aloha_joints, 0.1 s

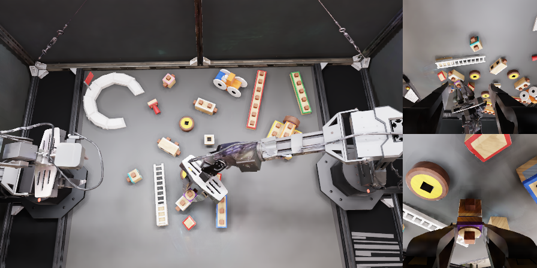R joints -2 23 11 28 40 114, -49 36 54, -30 36 -88, -73 -68 -3, 30. L joints -2 -51 40 1 75 -4, -1 289 236, -1 -44 -90, 100 0 -1, 51. Camera -146 0 925, 31 0 -95, -3 -100 -1
[-0.041, -0.885, 0.702, 0.019, 1.317, -0.069, 0.91, -0.038, 0.395, 0.198, 0.495, 0.698, 1.995, 0.54]

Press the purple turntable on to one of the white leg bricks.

[-0.041, -0.885, 0.702, 0.019, 1.317, -0.069, 0.91, -0.036, 0.414, 0.201, 0.498, 0.689, 1.988, 0.00]
